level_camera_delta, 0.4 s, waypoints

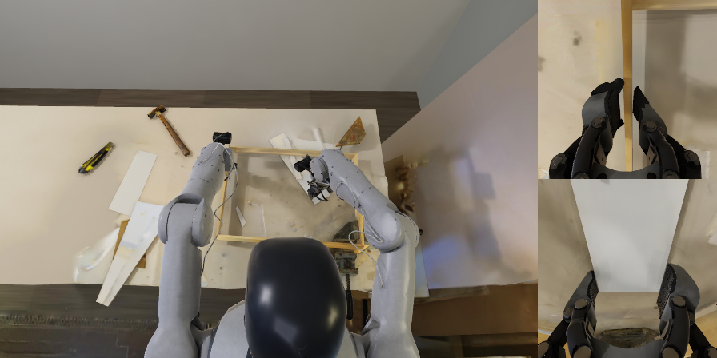R 183 1146 503, -1 100 3, 86 0 52, 71. L -179 1105 600, -1 92 38, 100 4 -6, 9. Camera 1161, -1 90 44, 100 1 0

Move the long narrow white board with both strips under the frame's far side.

R494502508500508501459 L498512502500499499491
